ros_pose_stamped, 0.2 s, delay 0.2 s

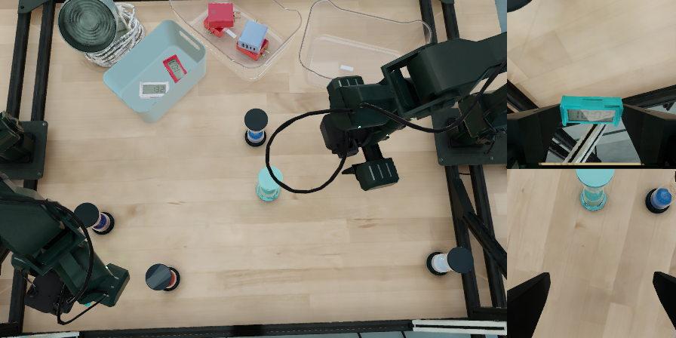R -69 -170 172, -7 33 -94, 97 23 1, 79. L -279 301 77, -37 16 -92, -39 -92 0, 62. Camera -308 -4 909, 27 -2 -96, -4 -100 1
right_pose: {position: {x: -0.0685, y: -0.1702, z: 0.1721}, orientation: {x: -0.612, y: -0.772, z: -0.109, w: 0.132}}
right_gripper: {position: 0.0791}
left_pose: {position: {x: -0.2788, y: 0.3015, z: 0.0770}, orientation: {x: -0.959, y: 0.195, z: 0.200, w: 0.041}}
left_gripper: {position: 0.0625}

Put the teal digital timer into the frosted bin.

right_pose: {position: {x: -0.0686, y: -0.1702, z: 0.1721}, orientation: {x: -0.611, y: -0.772, z: -0.109, w: 0.133}}
right_gripper: {position: 0.0793}
left_pose: {position: {x: -0.2275, y: 0.2244, z: 0.0873}, orientation: {x: -0.982, y: 0.043, z: 0.185, w: 0.009}}
left_gripper: {position: 0.0212}
